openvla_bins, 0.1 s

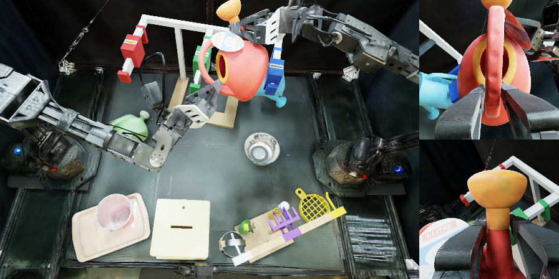R 61 -265 596, -85 -26 46, 52 -52 68, 22. L 13 -125 585, 54 -79 28, 44 -3 -90, 14. Camera 840, 2 -45 -89

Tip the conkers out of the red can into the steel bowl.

128 128 128 128 128 128 0 128 128 128 128 128 128 134
